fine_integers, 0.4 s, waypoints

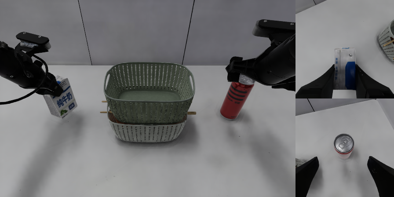R 359 -271 183, 61 -15 -78, -24 -97 -1, 95. L 376 237 130, 43 -23 -87, -47 -89 0, 32. Camera 6 -13 446, 73 -1 -68, 0 -100 2
35932,-27124,18270,28704,-3476,10215,9465,37632,23695,12966,28419,-6997,7336,3221

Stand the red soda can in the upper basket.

39029,-28027,14952,28636,-3359,10273,9600,37554,21576,19026,28140,-7666,7086,2120
